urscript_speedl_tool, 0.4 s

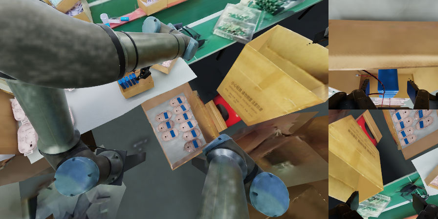R 390 210 238, 4 87 49, -100 -1 9, 88. L -194 576 420, -72 62 -32, 42 2 -91, 65. Camera 646, -3 95 32, 100 3 0

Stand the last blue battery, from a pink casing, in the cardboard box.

speedl(in_tool([0.000, 0.000, 0.000, 0.00, 0.00, 0.00]), a=5) # right
rq_move(0) # right
speedl(in_tool([-0.096, -0.003, -0.123, 0.00, 0.02, 0.00]), a=5) # left
rq_move(51) # left
